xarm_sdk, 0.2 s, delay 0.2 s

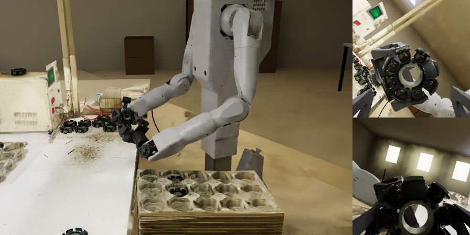R 561 49 255, 6 92 38, 95 -17 26, 83. L 560 105 236, 10 -92 37, -56 25 79, 89. Base. Head 0 63. Camera 1012 1686 858, -38 -86 -34, -92 40 0
right.set_servo_cartesian([560.8, 49.5, 254.8, 34.0, -62.3, -130.8])
right.set_gripper_position(785)
left.set_servo_cartesian([560.3, 105.5, 236.3, 64.9, -29.8, 19.3])
left.set_gripper_position(840)
base.move(0.0, 0.0, 0.0)
head.move(0.0, 62.9)

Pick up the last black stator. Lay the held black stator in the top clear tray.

right.set_servo_cartesian([562.3, 48.8, 257.2, 33.5, -62.0, -130.5])
right.set_gripper_position(625)
left.set_servo_cartesian([559.2, 103.8, 237.2, 64.8, -29.8, 19.3])
left.set_gripper_position(849)
